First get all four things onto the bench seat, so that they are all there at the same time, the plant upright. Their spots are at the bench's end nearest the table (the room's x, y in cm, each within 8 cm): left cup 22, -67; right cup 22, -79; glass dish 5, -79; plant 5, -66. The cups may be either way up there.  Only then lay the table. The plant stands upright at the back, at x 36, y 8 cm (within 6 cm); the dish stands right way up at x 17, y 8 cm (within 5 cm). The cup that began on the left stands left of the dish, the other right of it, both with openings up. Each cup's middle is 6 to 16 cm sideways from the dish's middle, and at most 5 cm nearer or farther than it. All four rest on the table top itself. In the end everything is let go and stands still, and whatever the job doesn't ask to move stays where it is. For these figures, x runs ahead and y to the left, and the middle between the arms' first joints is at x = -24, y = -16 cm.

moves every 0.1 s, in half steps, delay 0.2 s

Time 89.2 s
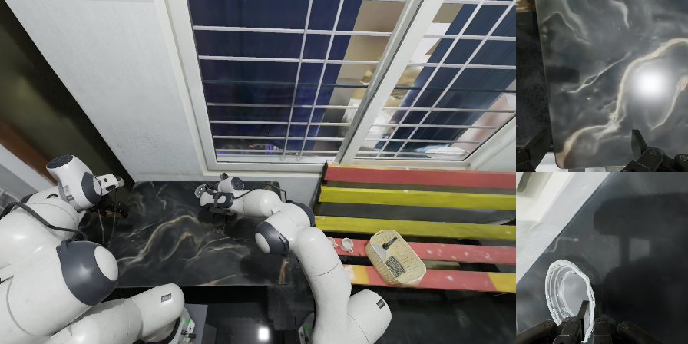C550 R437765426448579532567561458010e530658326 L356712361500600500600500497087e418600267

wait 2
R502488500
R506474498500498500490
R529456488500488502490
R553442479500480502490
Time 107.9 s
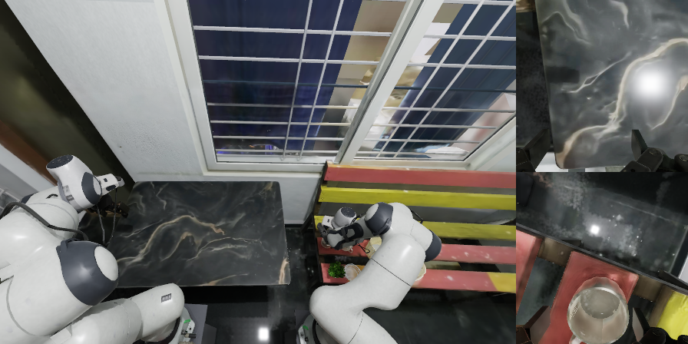C550 R622820377499600498469501595088e622656323 L355712361500600500600500497087e418600267

R507530518
R507530518
R507532518
R507530518
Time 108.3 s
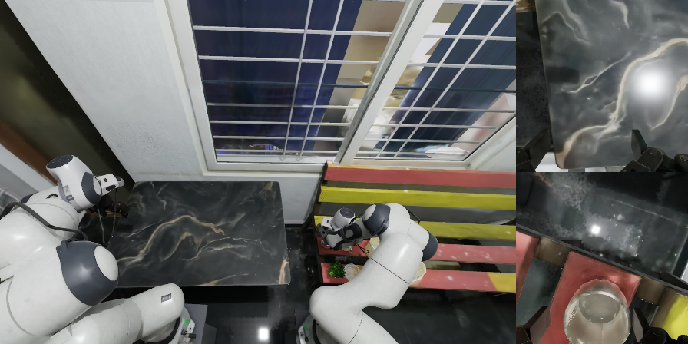C550 R623823377499600498469502595088e622659324 L355712361500600500600500497087e418600267

R507526520
R505520520
R505516520
R505514518
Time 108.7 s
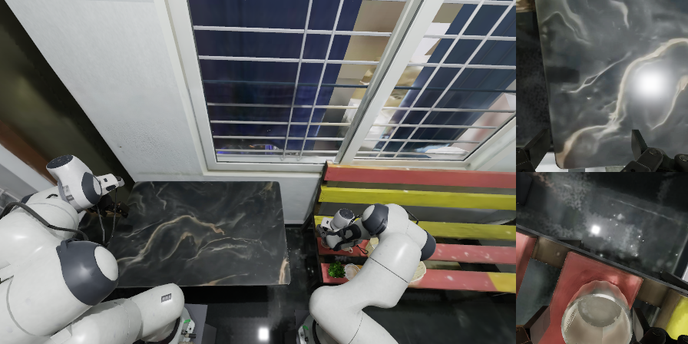C550 R623825377499600498469502595088e622660325 L355712361500600500600500497087e418600267

R505514518
R505514514
R505512510502500500460
R502508504502500500460
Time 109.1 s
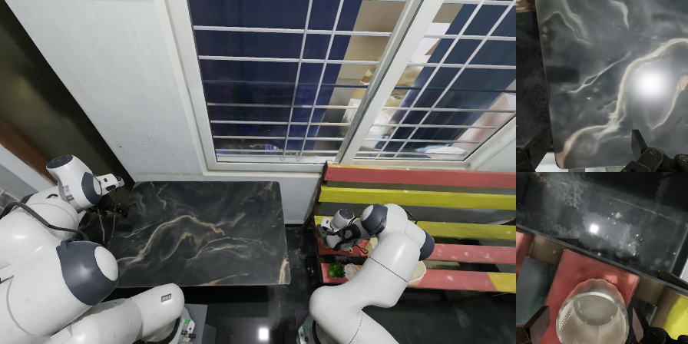C550 R623826379500600499469501595088e622661325 L355712361500600500600500497087e418600267

R502502502500500500460
R500500498500500500460
R500500498500500500460
R500500498500500500460
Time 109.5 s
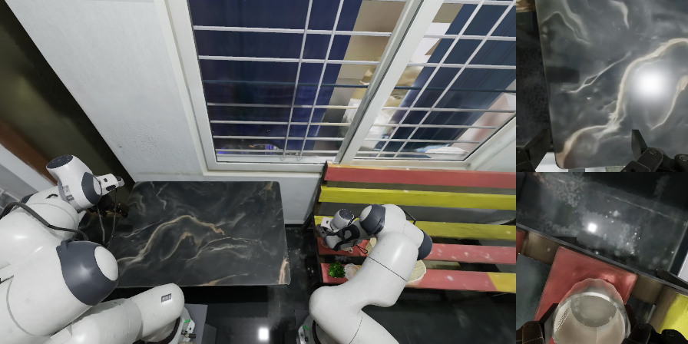C550 R623827380500600500469500595071e622663326 L355712361500600500600500497087e418600267

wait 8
R498482498
R498464498
R492422496
R484380497498502500490
R462342492498504500490
R463360484496506502490
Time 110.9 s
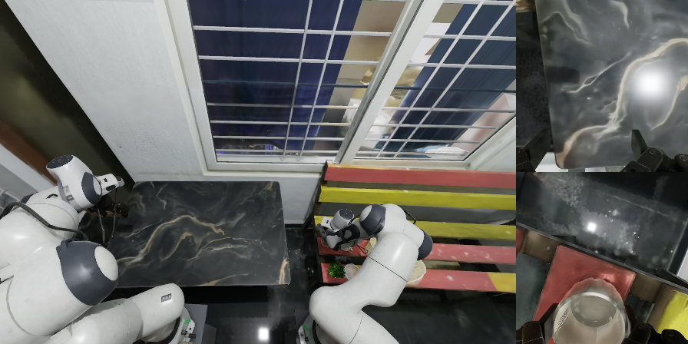C550 R624825381500600501469499595071e621661325 L355712361500600500600500497087e418600267

R450352471494506502490
R432356464492510502490
R412352461492512504490
R428382462492510502490
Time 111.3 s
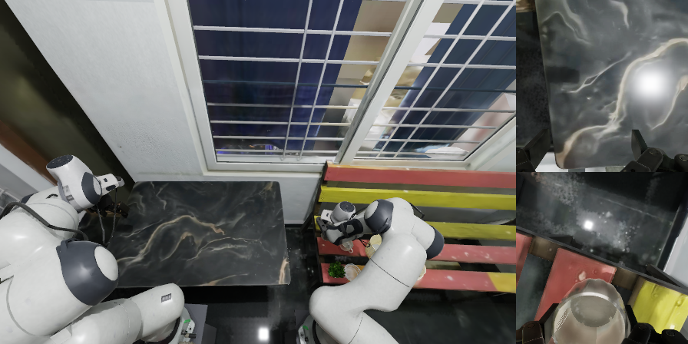C550 R619808384501600503470498595071e618647321 L355712361500600500600500497087e418600267

R418384460494510502490
R410384461494512502490
R390380462494516502490
R378372462494516500490
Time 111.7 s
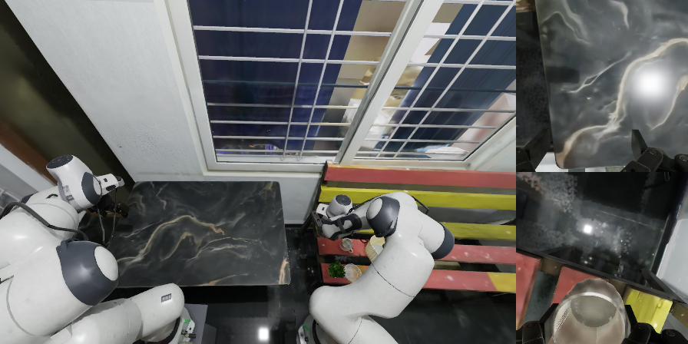C550 R608793383500600503474497597071e612634316 L355712361500600500600500497087e418600267

R374372461494516498490
R374374459494516496490
R374382457494518494490
R374388459494518494490
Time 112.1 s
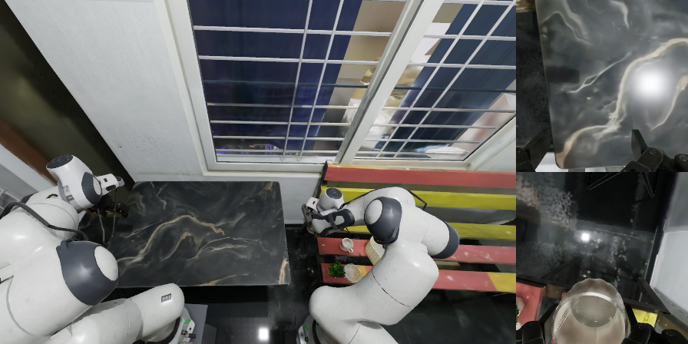C550 R586776383497600503483497599071e602622309 L355712361500600500600500497087e418600267

R386406460494516494490
R402422463494514494490
R416438464494512494490
R444454469496510496490
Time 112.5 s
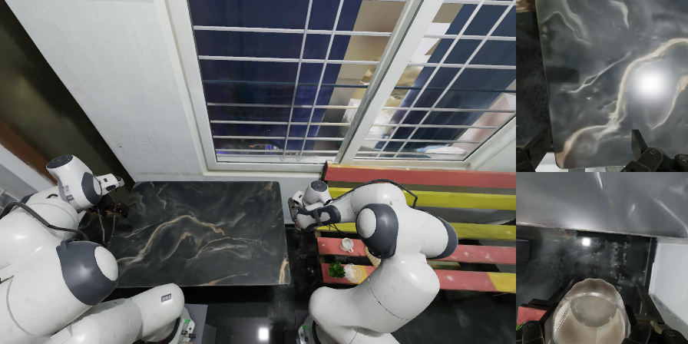C550 R566763381498600502491498600071e591614303 L355712361500600500600500497087e418600267

R440464471496510496490
R434468471496510498490
R418468472496512498490
R430470474496508496490
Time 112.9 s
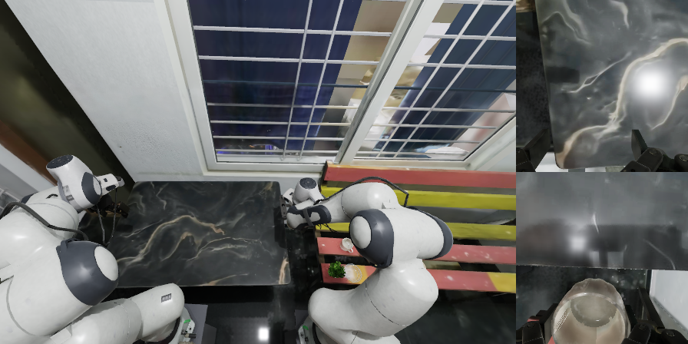C550 R557759380499600502496498600071e586611301 L355712361500600500600500497087e418600267

R429470476496510496490
R427470480496510496490
R417468484496512496490
R431470488496510496490
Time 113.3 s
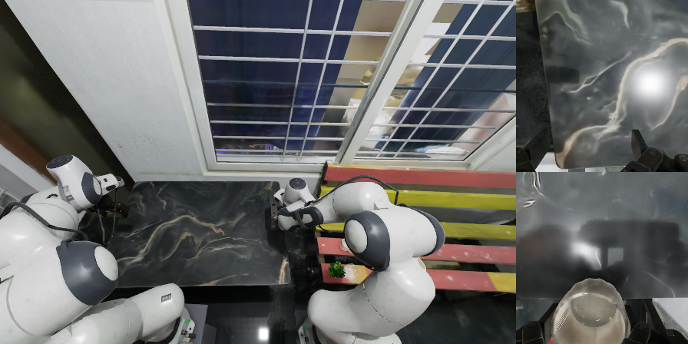C550 R545758378498600502501498600071e582611301 L355712361500600500600500497087e418600267

R425472488496510496490
R421476488496510496490
R411480489496510498490
R423484490496508498490
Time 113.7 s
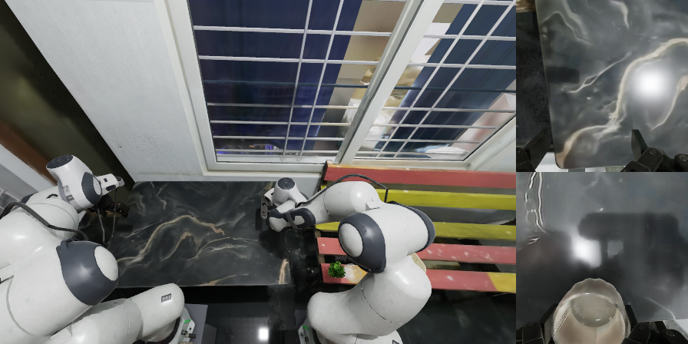C550 R534756377499600502506498600071e578611301 L355712361500600500600500497087e418600267

R421488492494508498490
R418490494494510498490
R410492497494510498490
R424494498494508498490
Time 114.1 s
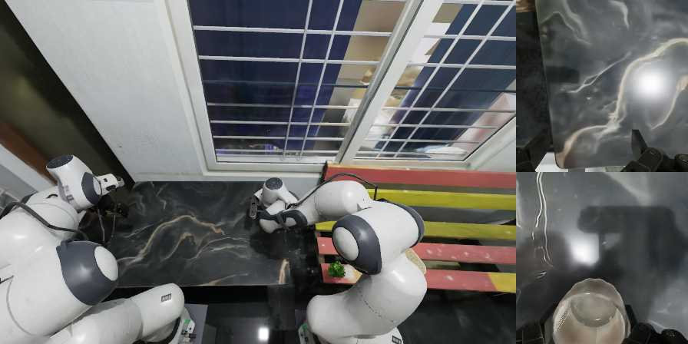C550 R520754375499600502512498599071e573611302 L355712361500600500600500497087e418600267

R424496498496508498490
R422496500496508498490
R414496501496510498490
R428496500496506498490
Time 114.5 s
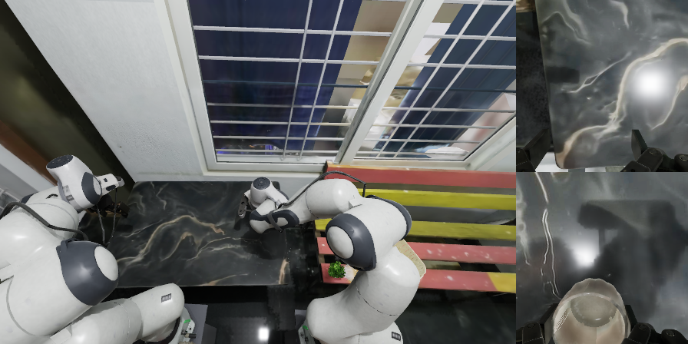C550 R509754374499600502517498599071e571613305 L355712361500600500600500497087e418600267

R424494500496506496490e465520522
R422494500496508496490e461520522
R412492501496510496490
R424492500496508496490
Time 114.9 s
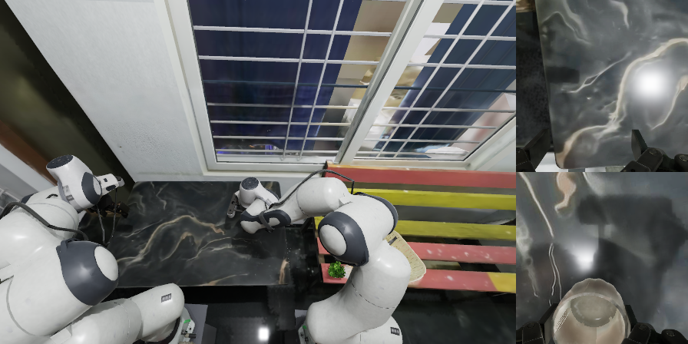C550 R496754374499600502522499598071e566616309 L355712361500600500600500497087e418600267

R420492498496508498490
R418492500496508498490
R412492501496510498490
R426494502498508496490
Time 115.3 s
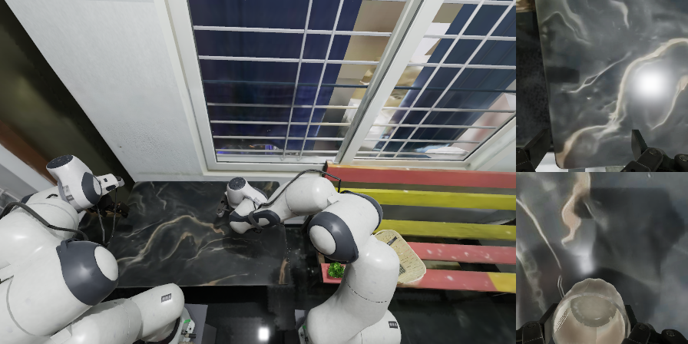C550 R485753373499600502527499596071e561618311 L355712361500600500600500497087e418600267

R422494500498508496490
R418492500498508496490
R408490501496508496490
R424490502496506496490
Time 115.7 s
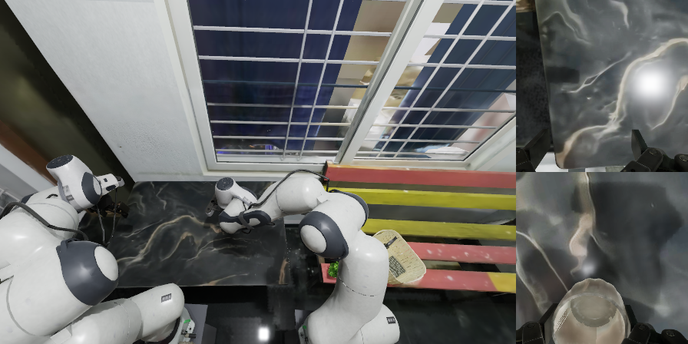C550 R473753373499600502532499595071e555622314 L355712361500600500600500497087e418600267

R420490502496508498490
R416492503498508498490
R408490501498510498490
R424490500496508496490
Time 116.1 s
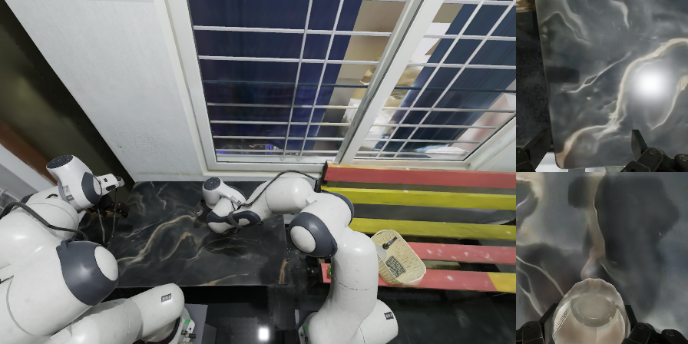C550 R460753372499600502537499593071e548627316 L355712361500600500600500497087e418600267

R418490498496508496490
R416490501496508496490
R406488501498510498490
R420488502498508498490
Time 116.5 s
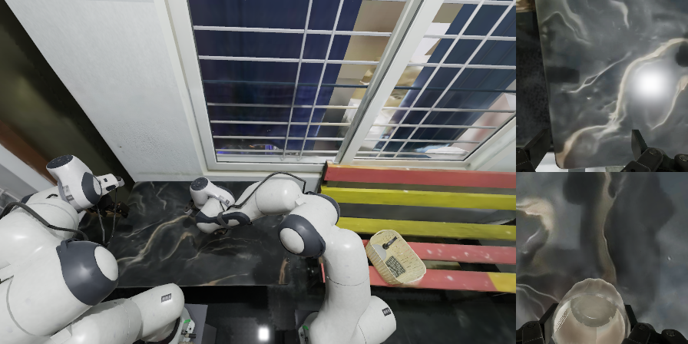C550 R449753372499600502541499591071e542632317 L355712361500600500600500497087e418600267

R418488500496508498490
R414488501496508498490
R406486501496510498490
R420486500496508498490
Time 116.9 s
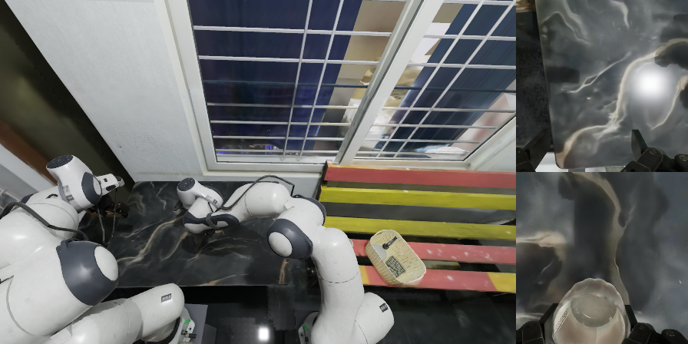C550 R437753371499600502545499589071e535638318 L355712361500600500600500497087e418600267

R416490499496508498490
R412494499496508498490
R410494501496510498490
R430494502496506498490
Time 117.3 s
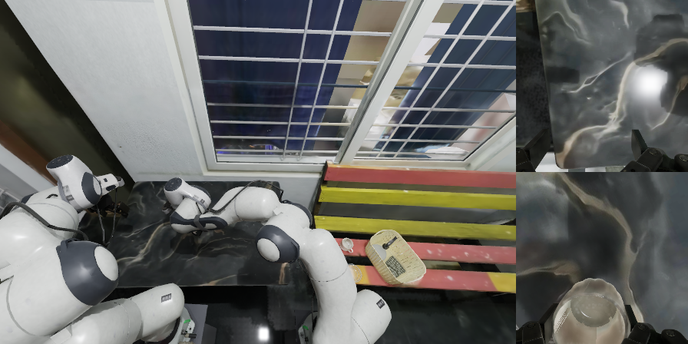C550 R425753371500600502550498587071e527647317 L355712361500600500600500497087e418600267

R444508501496506500490
R460520504496504500490
R472524503494504500490
R478522503494502498490
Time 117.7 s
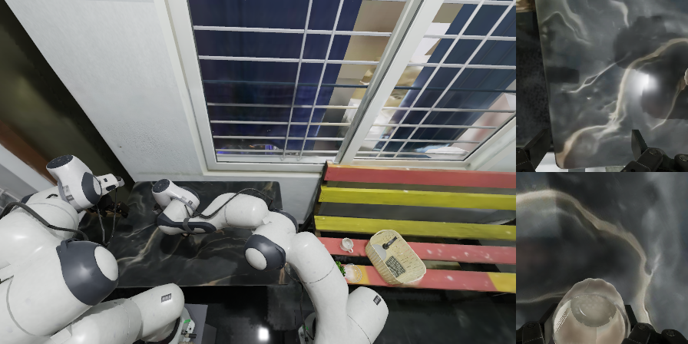C550 R415754370500600503553498585071e519657315 L355712361500600500600500497087e418600267

R482512501
R486506501
R490502499
R496502498
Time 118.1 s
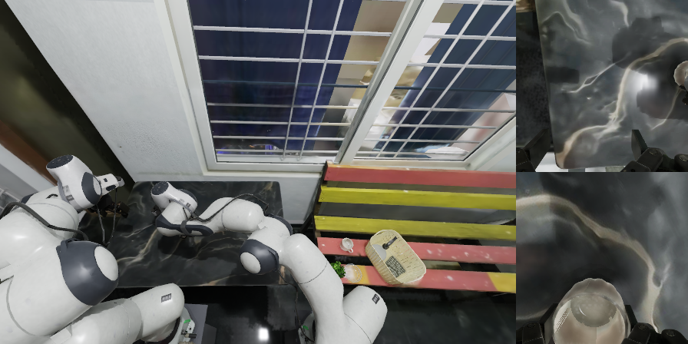C550 R411760371500600502555498584071e515664315 L355712361500600500600500497087e418600267

R500502498
R502502498
R500500498
hold
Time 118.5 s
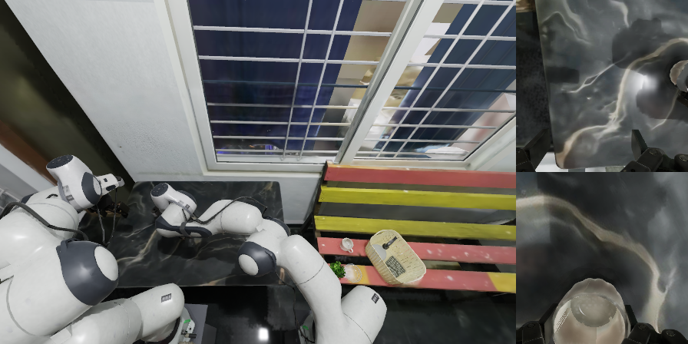C550 R411762371500600502555498584071e514667314 L355712361500600500600500497087e418600267

hold
R502500496
R502500496
R502500496
R502500496
R502500496
R502500496
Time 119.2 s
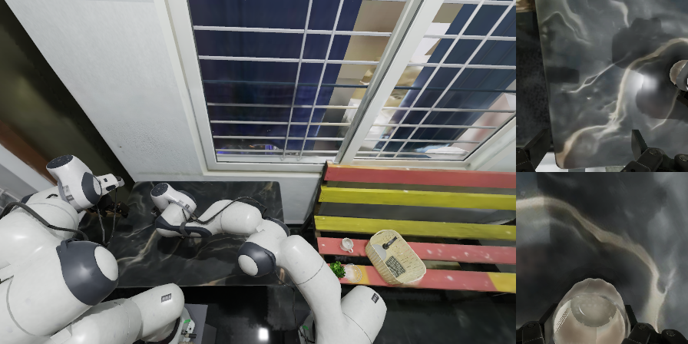C550 R411762371500600502555498583071e514668314 L355712361500600500600500497087e418600267

R502500494
R502500494
R500500494
R500500494
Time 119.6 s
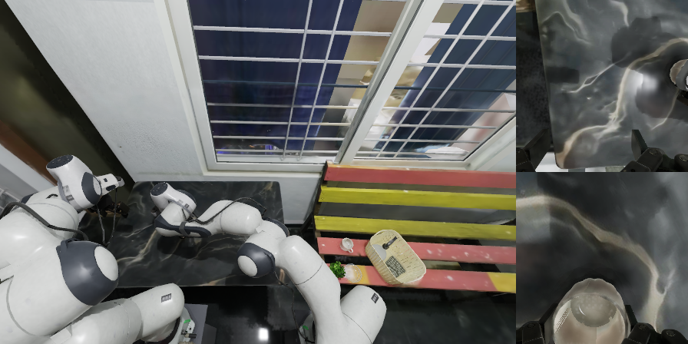C550 R411762372501600501554498584071e514669314 L355712361500600500600500497087e418600267

R500500494498500502517
R500500494498502502517
R500500496498502502517
R500500496498502502511
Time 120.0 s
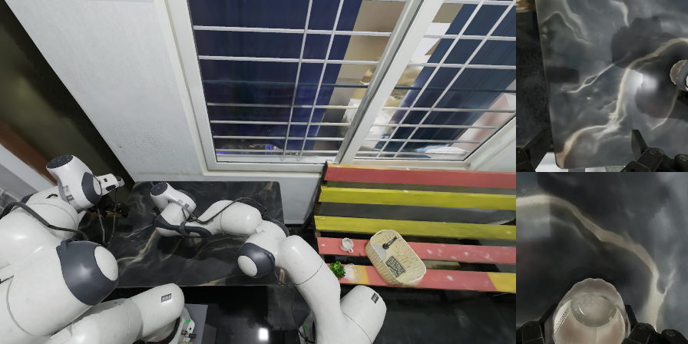C550 R411762371501600501554499584077e514669314 L355712361500600500600500497087e418600267

R500494498
R498490500
R498490500
R500492500
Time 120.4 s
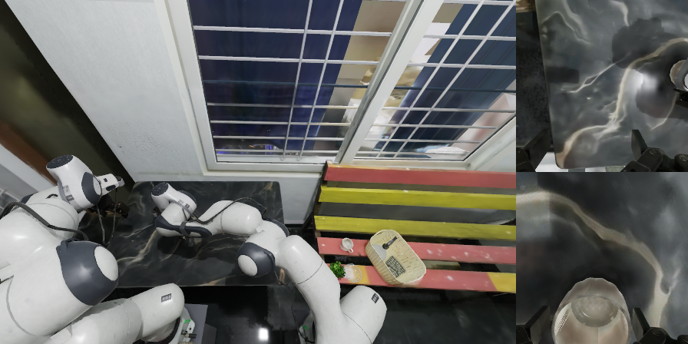C550 R411764371501600500554500584088e514669314 L355712361500600500600500497087e418600267

R500494500
R502494500
R504496500
R504480500
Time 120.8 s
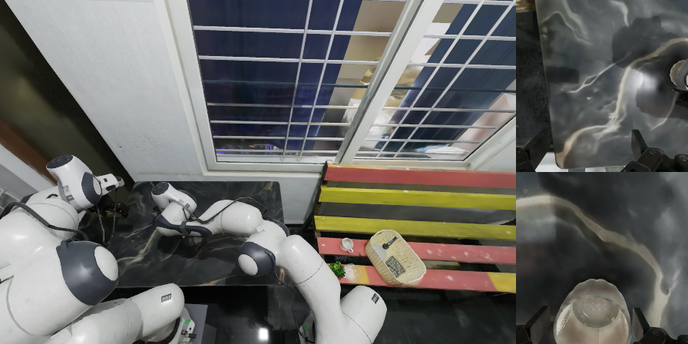C550 R410763371500600500554500584088e514669315 L355712361500600500600500497087e418600267

R504466500
R518442499500502496500
R536424496
R566436490495504490500
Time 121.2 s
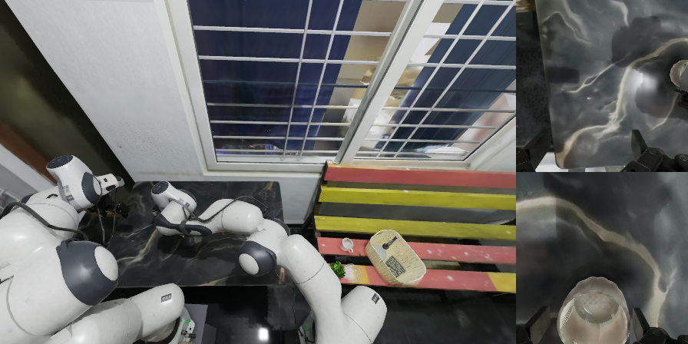C550 R410760371499600500554500584088e515666315 L355712361500600500600500497087e418600267

R591452485491504488500
R605472480489506487500
R613490478489506487500
R611498478489506487500
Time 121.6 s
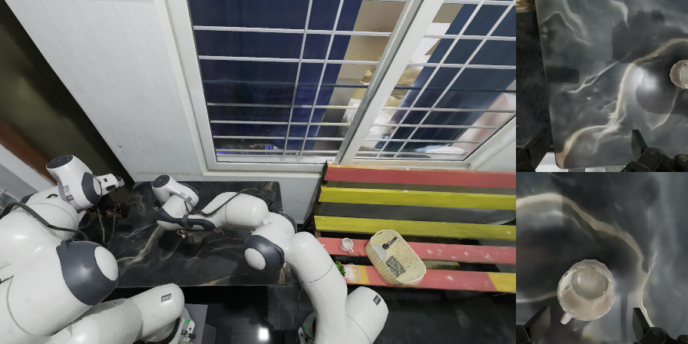C550 R417751371501600499555500583088e520656316 L355712361500600500600500497087e418600267

R607502476489506489500
R577502482494504492500
R573502482494504494500
R573504484494506494500
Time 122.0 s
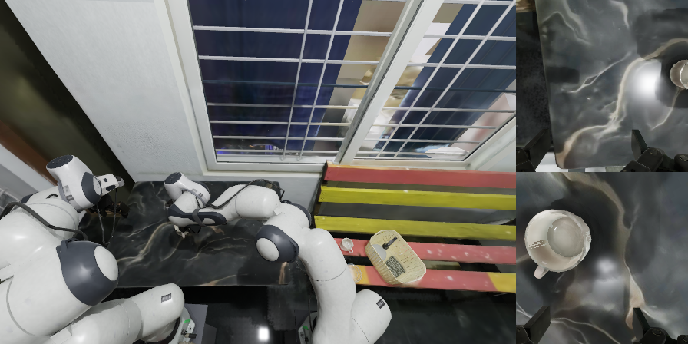C550 R434751369508599492558501582088e528646318 L355712361500600500600500497087e418600267

R581504484492506494500
R565502488494504496500
R568500490494504496500e532462492
R570500490494504496500e530462490
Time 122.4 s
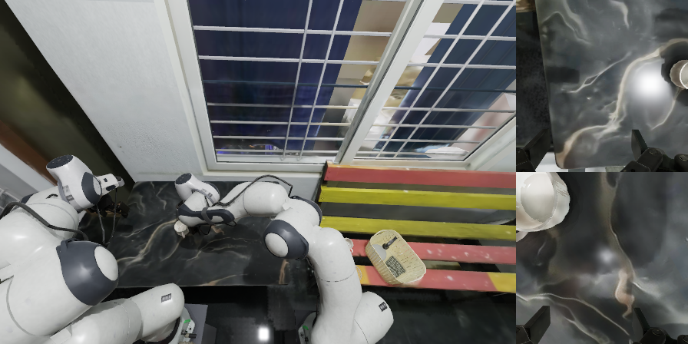C550 R447753367513598488560502580088e534639318 L355712361500600500600500497087e418600267

R578500492494502494500
R562498499
R566498500496500496500
R568498500494500496500
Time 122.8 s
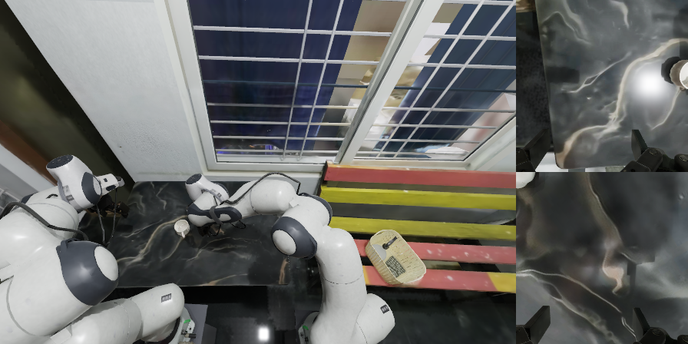C550 R459754364516597483563503577088e540635318 L355712361500600500600500497087e418600267

R578500498494500496500
R562498503
R564498503494500498500
R568496502494500498500
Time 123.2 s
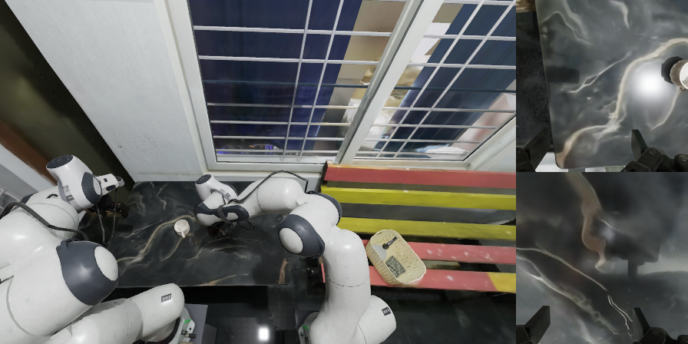C550 R471756362520596479565503576088e544631317 L355712361500600500600500497087e418600267

R576498500494500496500
R560496503
R562494503494498496500
R562494503494498496500
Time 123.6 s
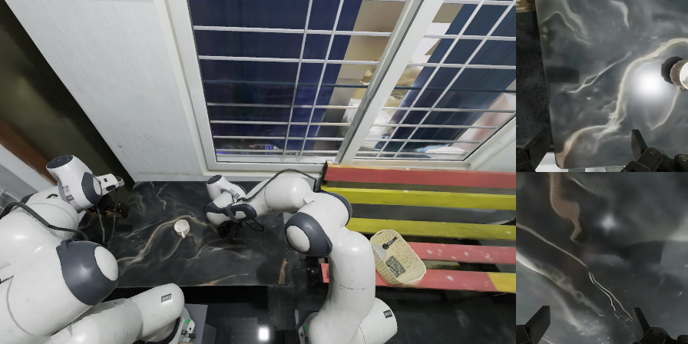C550 R485757360523594474568504573088e549627316 L355712361500600500600500497087e418600267

R572496504494500496500
R558494505494498498500
R562492505494498496500
R566492504494498496500
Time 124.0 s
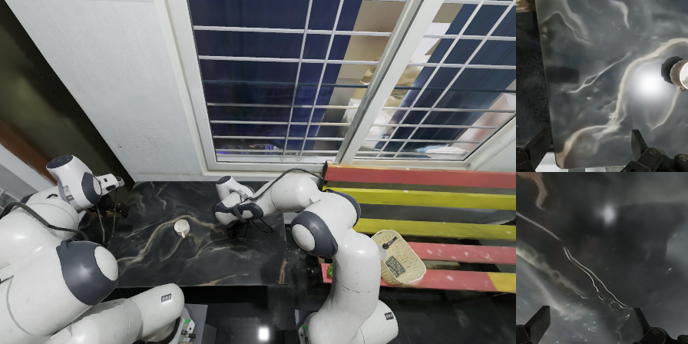C550 R495758359525592471569504572088e553625315 L355712361500600500600500497087e418600267

R574492504492500494500
R560490505494498496500
R562490505492498496500
R566490504492498496500
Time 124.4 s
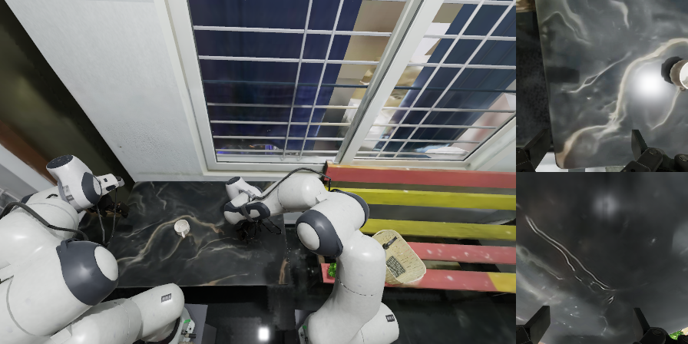C550 R509760357528590466572504570088e557623315 L355712361500600500600500497087e418600267

R576492504492500496500
R560490507494498496500
R563490509492498496500
R567490508492498496500
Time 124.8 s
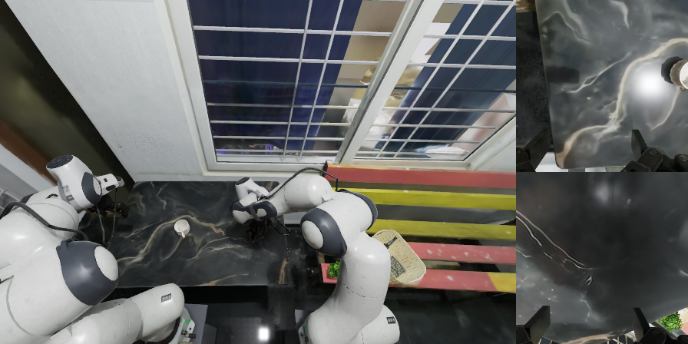C550 R521761355530587462574504568088e560621314 L355712361500600500600500497087e418600267

R575492508492498494500
R561492513494498496500e504494494
R565492513494496496500
R569492512494496494500
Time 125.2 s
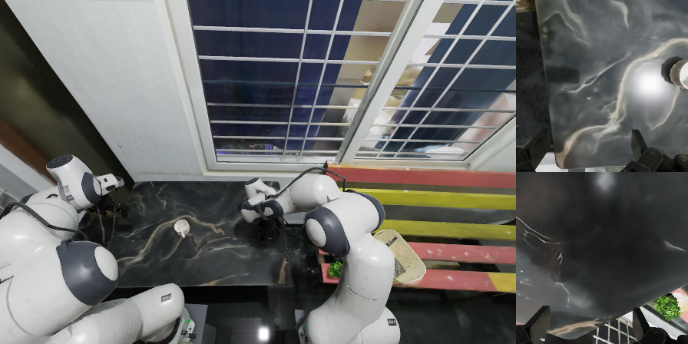C550 R531762353532585458575505566088e562620314 L355712361500600500600500497087e418600267

R577492510494498494500
R561490513494496494500
R567492514494496494500
R573492518494496494500
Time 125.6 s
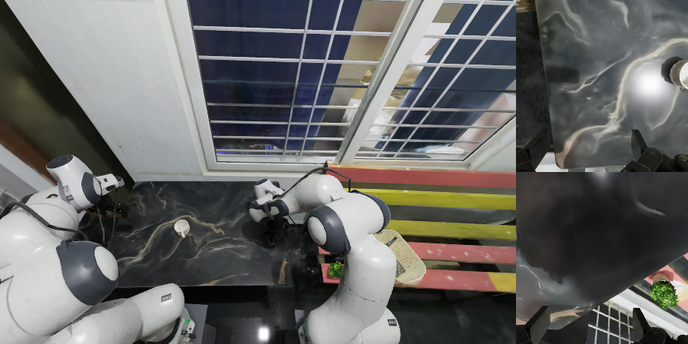C550 R543763352533582453577505563088e564620313 L355712361500600500600500497087e418600267

R585496519494494492500
R573494522496494492500
R577498522496494492500
R579500522494492492500
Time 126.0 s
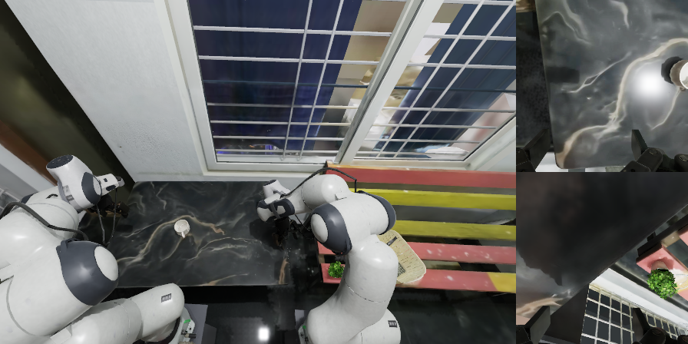C550 R554764349534579449580505560088e567620314 L355712361500600500600500497087e418600267

R589504521494492492500
R573504524494492492500
R577510524494494492500
R581514524492494492500
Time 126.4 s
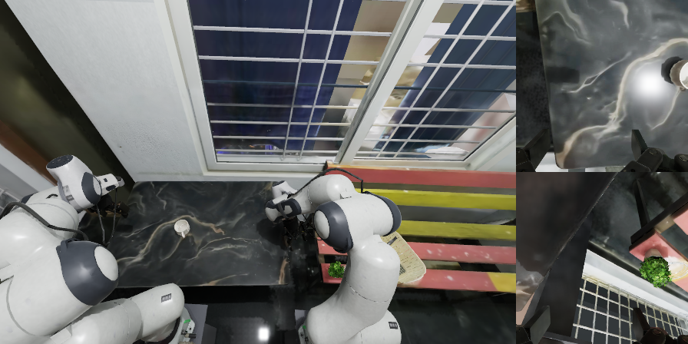C550 R566765348536576445581504559088e570620314 L355712361500600500600500497087e418600267

R589518523491494490500
R576518526492494492500
R577524526492494492500
R582528528492494492500
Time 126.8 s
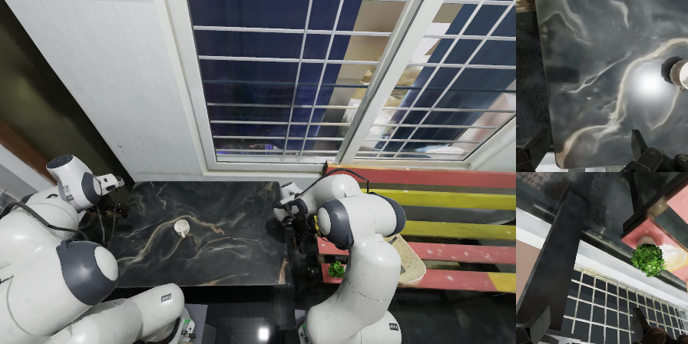C550 R577766346537573442582503557088e572621315 L355712361500600500600500497087e418600267

R590532529491494490500
R572528534492492492500
R570540538494492494500
R570552542494492494500
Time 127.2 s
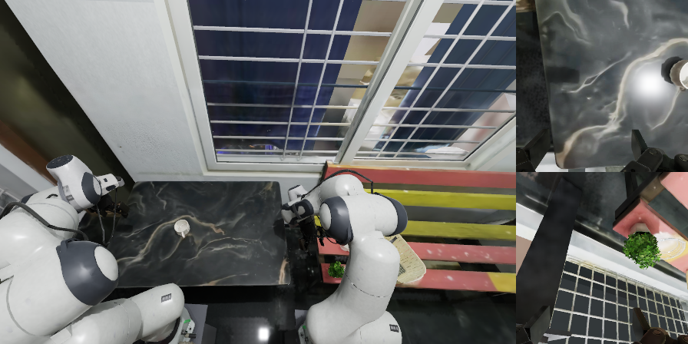C550 R588769343538569438584502555088e575623318 L355712361500600500600500497087e418600267

R577566546494494492500
R563558549496492494500
R561570549496492494500
R561578549496492494500
